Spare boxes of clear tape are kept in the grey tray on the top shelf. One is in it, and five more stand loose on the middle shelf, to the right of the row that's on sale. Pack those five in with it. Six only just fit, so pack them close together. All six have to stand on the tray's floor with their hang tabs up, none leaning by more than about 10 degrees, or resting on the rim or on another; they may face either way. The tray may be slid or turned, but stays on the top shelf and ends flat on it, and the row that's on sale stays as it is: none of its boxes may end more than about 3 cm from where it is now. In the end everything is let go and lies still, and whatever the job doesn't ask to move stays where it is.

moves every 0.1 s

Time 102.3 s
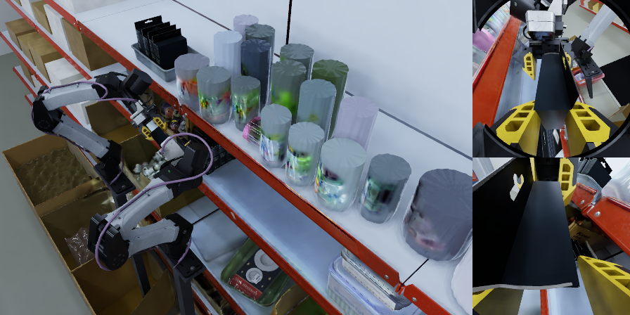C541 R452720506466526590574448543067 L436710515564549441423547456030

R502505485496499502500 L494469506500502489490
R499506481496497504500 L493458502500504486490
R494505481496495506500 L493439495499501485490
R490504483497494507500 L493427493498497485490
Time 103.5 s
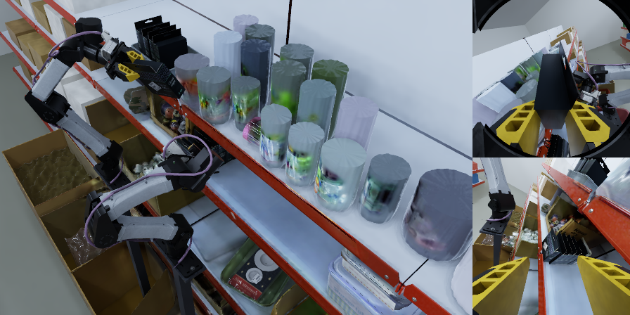C541 R455720500467528590571445544067 L430645516589505454456541420030

R492504497498498508500 L509407546467473481490
R492504497498498508500 L509415561470467480490
R492504497498498508500 L504431577476459480490
R492504497498498508500 L498442584481456481490
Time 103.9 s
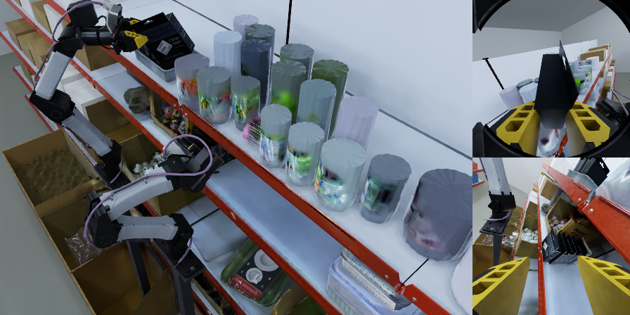C541 R455720500467528590572445544067 L436626534598487488491520402030

R492504497498498508500 L489456587486455484490
R492504497498498507500 L482463588490454486490
R494504498498499505500 L480480584492457492490
R496503498499499503500 L481494579492460497490
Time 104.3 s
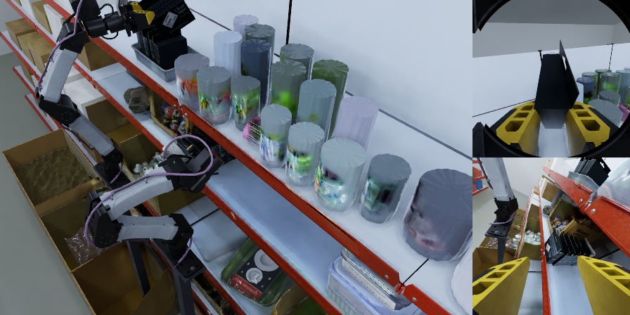C541 R454720499464528589573449545067 L434621562592484537538508408030

R498503499 L488516569489468506490
R498503499 L495532561486475512490
R499503499 L500547546483483517490
R499503499 L503556534482489520490
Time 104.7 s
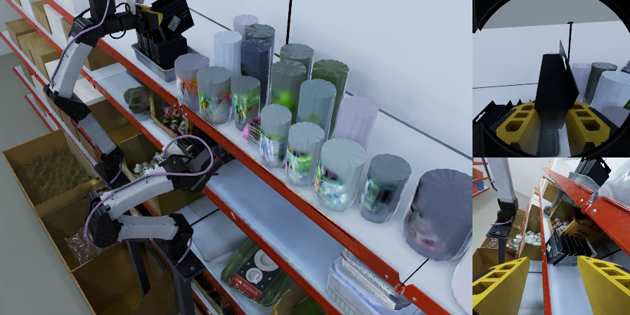C541 R453720499464527589573450545067 L437636582580509559559502419030

R499503499 L501552519484493518490
R499502500 L496539509488496514490
R499502500 L494517504494497507490
R499502500 L494502503499497502490
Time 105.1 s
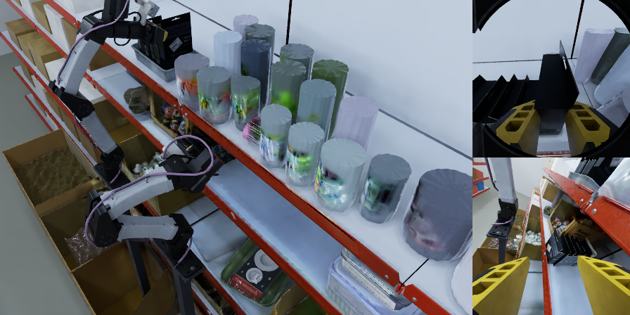C541 R453720499464527589573450546067 L437651585574534558561500421030

R499502500 L496492503502497498490
R499502500 L496485503505497496490
R499502500 L496482502506498495490
R499502500 L496482502506498495490
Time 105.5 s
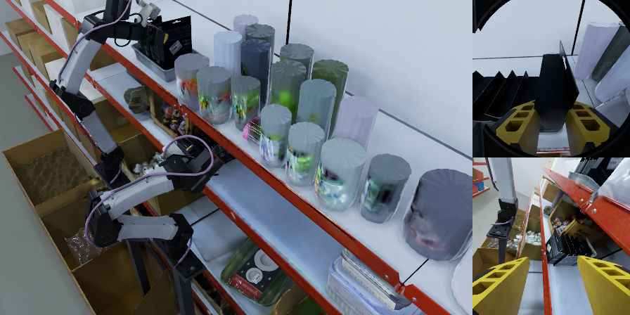C541 R453720499464527589574450546067 L437653585574536557562499421030

R499502500 L496482502506498495490
R500502500 L496482502506498495490
L496482502506498495490
R500502500 L496482502506498495490
R499502500 L496482502506498495490
R499502500 L496482503506498495490
R500502500 L496483502506498495490
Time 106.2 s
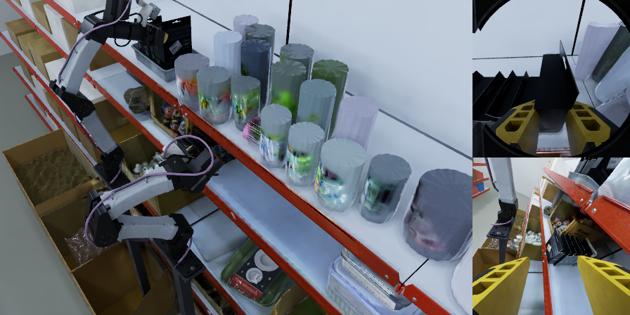C541 R453720499464527589574450546067 L437653585574536557562499421031

R500502500 L497483502506498495490
R500502500 L497484501505499495490
R499502500 L498485501505499496490
R500502500 L498486501505499496490
R500502500 L498486501505499496490
R500502500 L498486501505499496490
R499502500 L498486501505499496490
R499502500 L498486501504499496490
R499502500 L498486501504499496490
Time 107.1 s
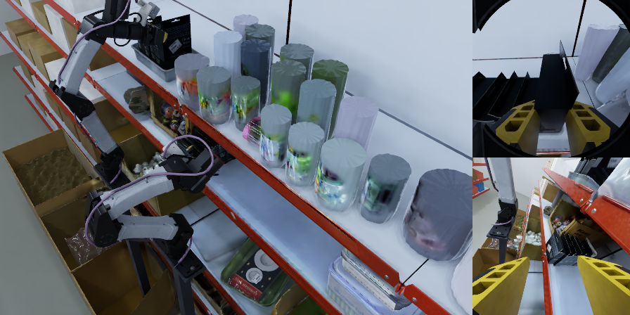C541 R453720499464527589574450546067 L437652586574535558562499422031

R500502500 L498486501504499496490
R500502500 L499487501504499496490
L499488501504499497490
R500502500 L499489501504499497490
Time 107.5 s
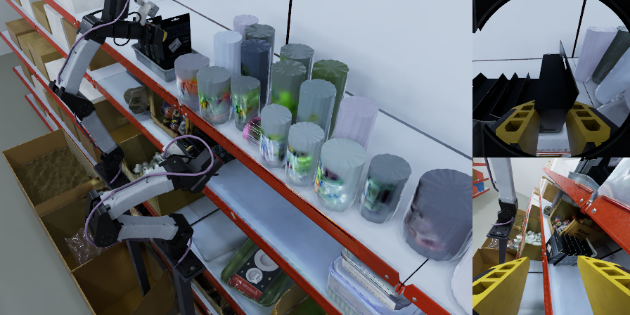C541 R453720499464527589574450545067 L437651585574534559562500422031

R500502500 L499490501504499497490
R500502500 L500491501503499497490
R500502500 L500492501503499497490
R500502500 L500492501503500498490
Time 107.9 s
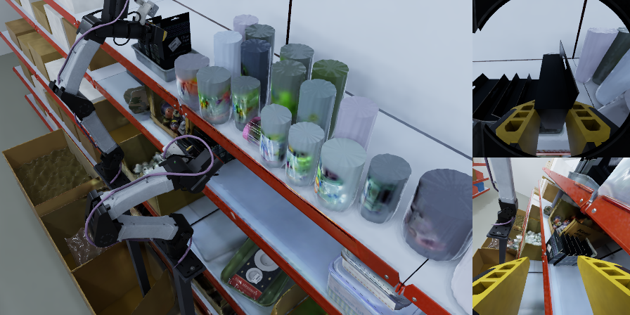C541 R453720499464527589574450545067 L437651586573533559563500422031

R499502500 L500492501503500498490
R499502500 L500492500503500498490
R500502500 L500492501503500498490
R500502500 L500493500503500498490
R500502500 L500492500503500498490
R500502500 L500493501503500498490
R500502500 L500492500503500498490
R500502500 L500492500503500498490
R500502500 L500493502505499496490
R500502500 L500493503508499494490
R499502500 L500495505510499492490
R499502500 L500495506512499490490
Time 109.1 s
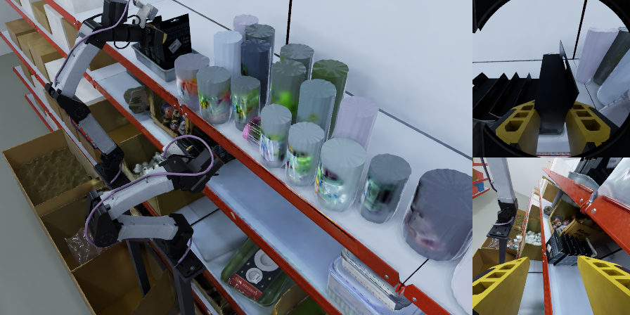C541 R453720499464527589574450545067 L436653586574529561563500423031

R500502500 L500496506514499490490
R500502500 L501498506515499490490
R500502500 L501501504515499491490
R500502500 L501504502514499492490
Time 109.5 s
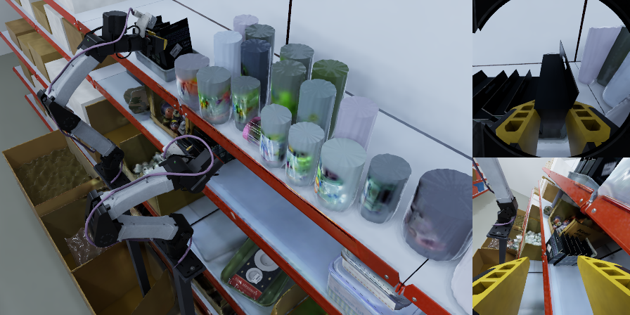C541 R453720499464527589574450545067 L436659587575521563564502423031

R500502500 L500509501513499493490
R500502500 L500512500512499494490
R500502500 L500513500511499495490
R500502500 L501512501509499495490
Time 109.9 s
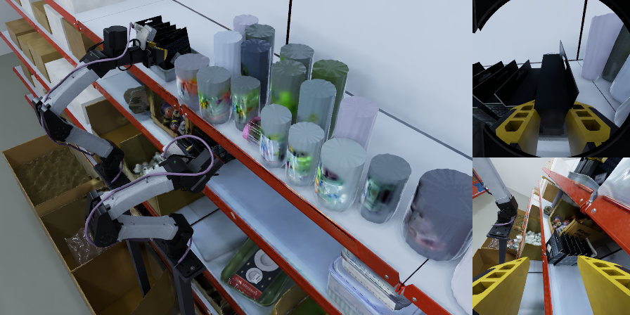C541 R453720499464527589574450545067 L435668586574515565565505424031

R499502500 L501507502508500496490
R499502500 L500504504507500496490
R500502500 L500501503506500497490
R500502500 L500501502505500497490
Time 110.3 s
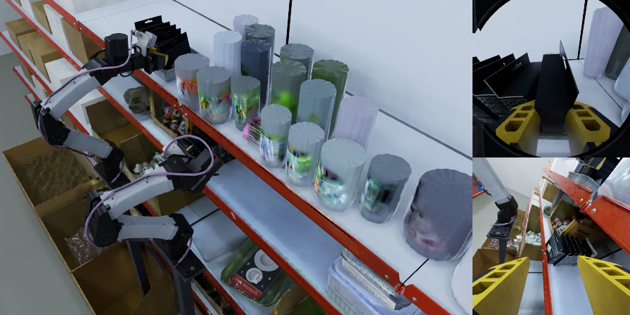C541 R453720499464527589574450545067 L435673587574512566566505425031

R500502500 L500499501505500498490
R500502500 L500497501504500498490
R500502500 L500496501504500499515
R500502500 L500496501504500499515
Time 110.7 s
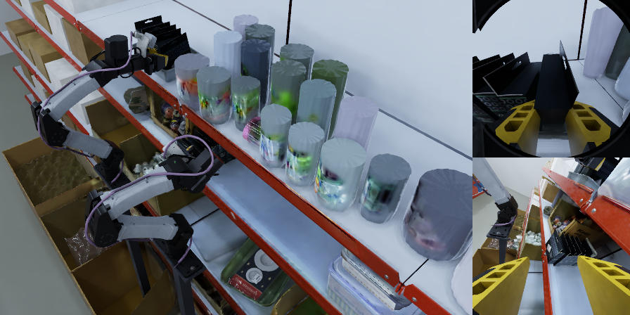C541 R453720499464527589574450545067 L435673587575510566566506425038

R500502500 L500496501504500499513
R499502500 L501502501
R500502500 L502508502
R500502500 L502511503499500504500
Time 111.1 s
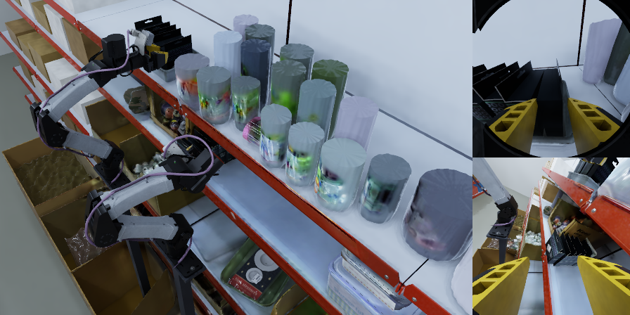C541 R453720499464527589574450545067 L434669587575505566566506425044

R500502499 L502512503499500504500
R500502499 L502512503499500504500
R499502499 L497513498498500505500
R499502500 L492514493498500505500
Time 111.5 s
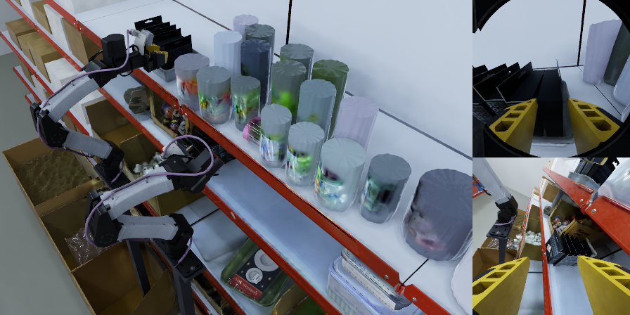C541 R453720499464527589574450545067 L434669586575504566566506425044

R499502500 L486512490497501506500
R499502500 L483511489495501508500
R499502500 L477504494491502512523
R500502500 L472493495488504515523
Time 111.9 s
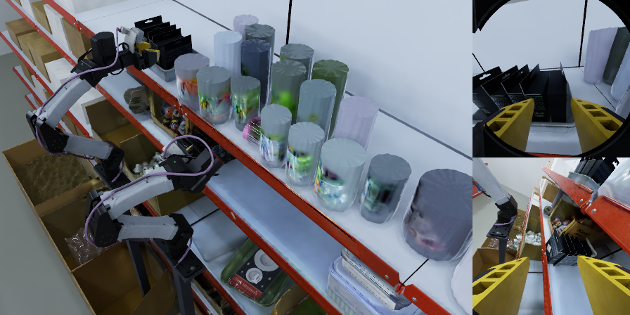C541 R453720499464527589574450545067 L425663584572504569569507428061

R500502500 L471489493485505514513
R500502500 L476494485481510513500
R500502500 L489510480479513510500
R500502500 L498518480479513507500
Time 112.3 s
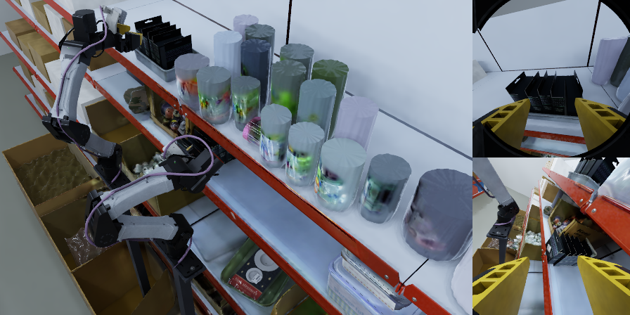C541 R453720499464527589574450545067 L413650584569513572571508430067

R500502500 L508527482482514505500
R500502500 L508526487485511503500
R500502500 L506523492489507503500
R500502500 L505518495491505502500
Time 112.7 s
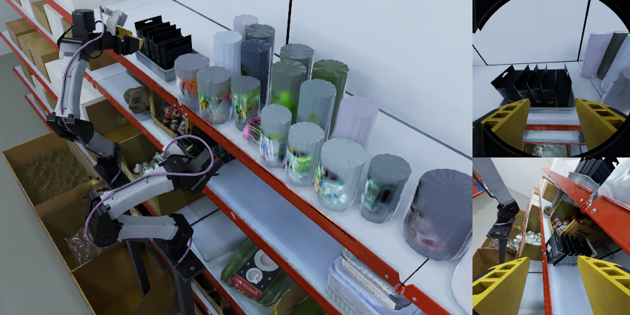C541 R453720499464527589574450545067 L414653581574520565565503424067

R500502500 L504516497493504502500
R500502499 L503514499494503502500
L503514499494503502500
L503514499494503502500
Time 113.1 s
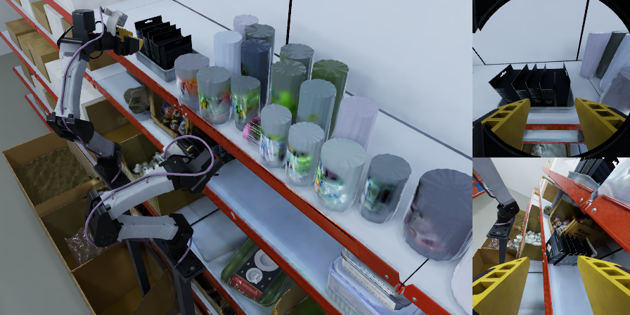C541 R453720499464527589574450545067 L414653580574520564565502424067

R498501499 L503514499494503502500
R498501499 L503514500494502502500
L502514500494502502500
L502514500494502502500
L502514500494502502500
L502514500494502502500
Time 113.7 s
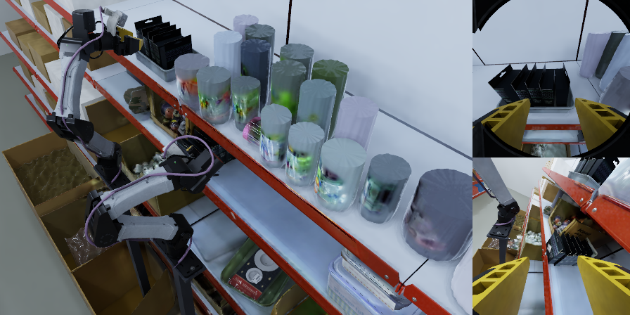C541 R453720499464527589574451546067 L414653580575520563564502424067

L502514500494502502500
L502514500494502502500
L502514500494502502500
L502514500494502502500
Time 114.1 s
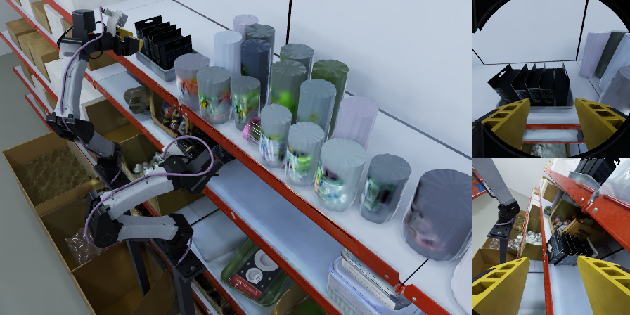C541 R453721499463528589574451546067 L414654580575521563564502423067

L502513500494502502500
L502510501495501502500
L501508502496501501500
L501505502
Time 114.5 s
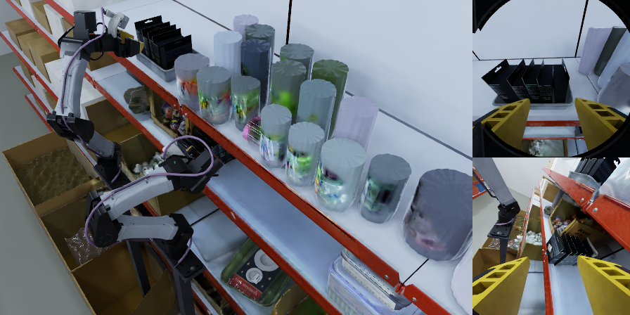C541 R453721499463528589574451546067 L415656580575524561563500423067

L500502501
L501502500
hold
hold
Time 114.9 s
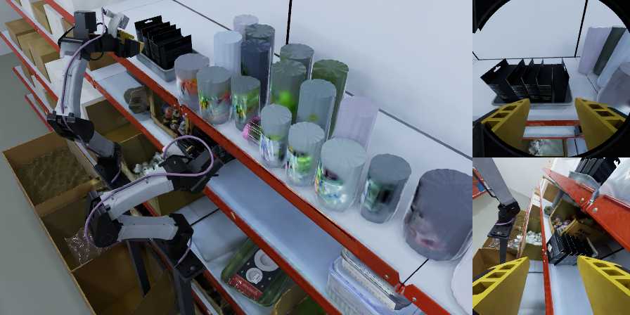C541 R453721499463528589574451546067 L415656580575524561563499422067

hold
hold
L500502501
L500501501
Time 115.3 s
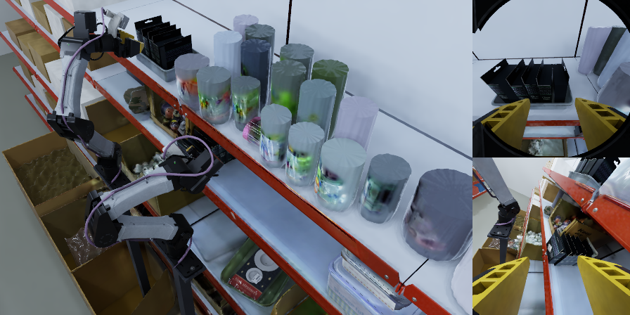C541 R453721499463528589574451546067 L415656580575524561563499422067

L500501501
L500501501
L500501501
hold
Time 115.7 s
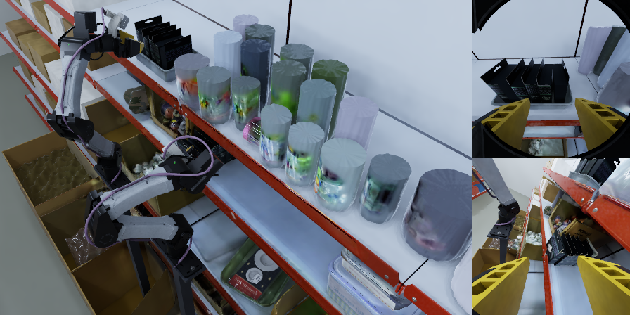C541 R453721499463528589574451546067 L415657580575524561563499422067

hold
hold
hold
hold
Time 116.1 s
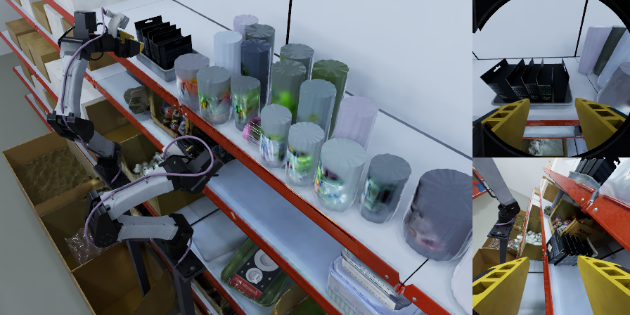C541 R453721499463528589574451546067 L415657580575524561563499422067

done
